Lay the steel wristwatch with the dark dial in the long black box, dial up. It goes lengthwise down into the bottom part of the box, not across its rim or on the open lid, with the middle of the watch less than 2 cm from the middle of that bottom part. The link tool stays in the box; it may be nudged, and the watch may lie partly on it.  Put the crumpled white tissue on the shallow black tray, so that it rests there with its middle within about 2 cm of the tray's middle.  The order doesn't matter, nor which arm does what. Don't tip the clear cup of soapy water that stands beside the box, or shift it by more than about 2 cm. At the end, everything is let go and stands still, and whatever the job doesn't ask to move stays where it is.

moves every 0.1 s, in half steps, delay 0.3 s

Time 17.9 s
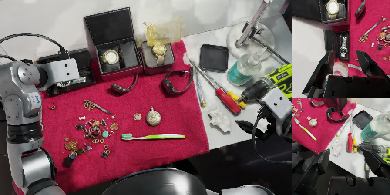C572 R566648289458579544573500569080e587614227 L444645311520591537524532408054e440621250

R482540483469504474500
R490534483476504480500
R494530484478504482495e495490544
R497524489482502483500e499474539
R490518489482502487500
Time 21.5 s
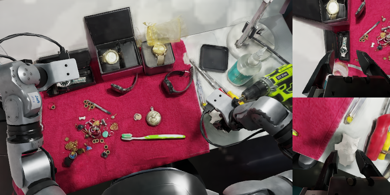C572 R557672287489598514572499569035e585611253 L444645311520591537524532408054e440621250

R500500498500500500494
R500500500500500500494
R499486504500500500494
R499474506500500500504
R496456507
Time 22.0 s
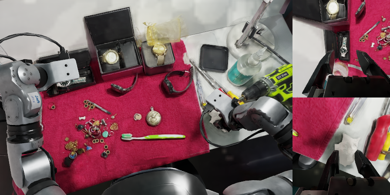C572 R557672287489598514572499569033e585611253 L444645311520591537524532408054e440621250

R494444509e500452516
R491440510e500444518
R490446506
R491472496
R499490494
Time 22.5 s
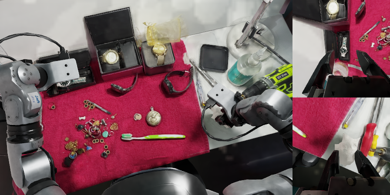C572 R556662290490598516571496570033e585606255 L444645311520591537524532408054e440621250

hold
hold
hold
R500494525503498497507
R497488547508494494500
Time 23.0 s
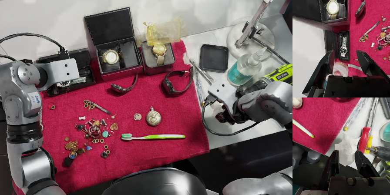C572 R555659289488598513571499570033e584602258 L444645311520591537524532408054e440621250

R498488565511492488500
R506492569510492484500
R507492564508494485500e473484541
R512496567508494485500e472478536
R511502571508494485500
R511504579510492486500
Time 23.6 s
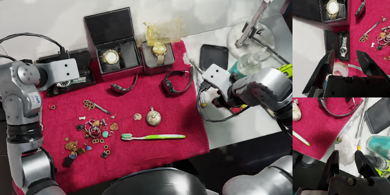C572 R552654303492597521566490574033e579603266 L444645311520591537524532408054e440621250

R515506582509494488500
R522506586509494488500
R523508584509494488500
R525512584511494488500
R525516582511494490500
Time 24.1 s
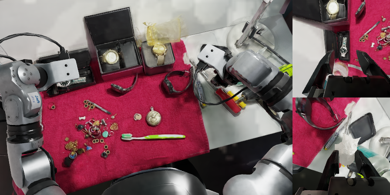C572 R553655319497597526561482577033e572600274 L444645311520591537524532408054e440621250

R523514576511494490500
R519520558508496492500
R515524541506498493500
R513524530505498495500
R511522523503498495500
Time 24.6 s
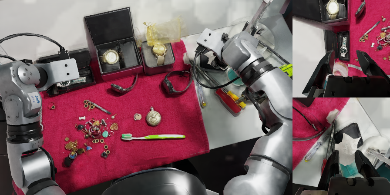C572 R556660334500595530557475578033e563603279 L444645311520591537524532408054e440621250

R509512515
R508508510
R506508508
R504512507
R504512507
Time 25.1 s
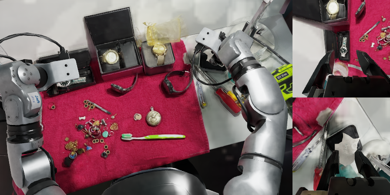C572 R556666338501595531557474578033e557607282 L444645311520591537524532408054e440621250

R504512507
R505512505
R505506505
R505500505
R503496505
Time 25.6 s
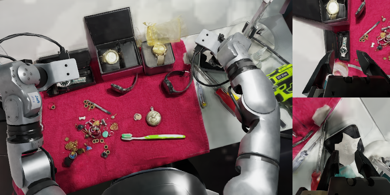C572 R556669338501595531557474578033e555609282 L444645311520591537524532408054e440621250

R501496504
R501496504
R501496504
R501494504
R499494504
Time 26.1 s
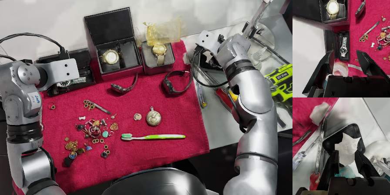C572 R557670338501595531557474578033e554610282 L444645311520591537524532408054e440621250

R497496503
hold
hold
hold
hold
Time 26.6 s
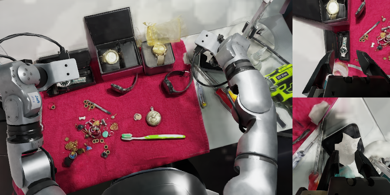C572 R557669339502595532556472578033e554610282 L444645311520591537524532408054e440621250

R500496500500500500524
R500494500500500500524
R500492500500500500514
R502490499
R501474494
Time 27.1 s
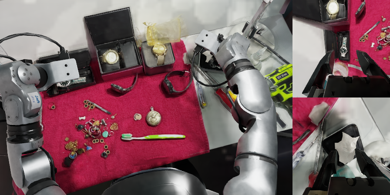C572 R557669339502595532556472578055e554609282 L444645311520591537524532408054e440621250

R500460490
R490440475
R479430460
R462434443
R451444432
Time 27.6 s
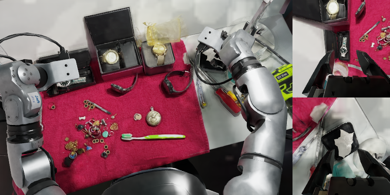C572 R559662338504594532556471578057e560605281 L444645311520591537524532408054e440621250

R450456434
R457460442
R472474464
R486486482
R495496495
